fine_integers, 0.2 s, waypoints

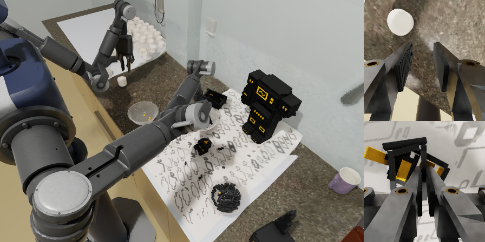R 626 -52 33, 18 -11 -98, -51 -86 0, 5. L 453 416 141, -8 3 -100, 66 -75 -7, 26. Camera 83 -656 933, 38 55 -74, 83 -56 0
62640,-5197,3282,29611,-8054,3085,502,45285,41617,14065,-28821,-10966,915,2593

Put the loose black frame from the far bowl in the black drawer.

62617,-5202,3782,29611,-8054,3084,72,45291,41617,14067,-28803,-10978,912,2898
